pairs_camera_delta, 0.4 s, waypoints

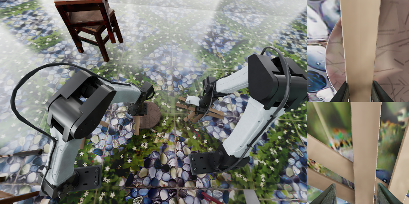R 278 50 746, -5 44 89, 28 -85 44, 44. L -89 69 699, -7 44 90, 100 6 5, 24. Camera 724, 5 -41 -91

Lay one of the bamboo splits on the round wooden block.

R: position x=+4 y=-1 z=+17 rotation rx=+1.5 ry=+0.0 rz=+0.0 grip=-1 | L: position x=+3 y=-3 z=+9 rotation rx=+1.4 ry=+0.4 rz=-0.1 grip=-24
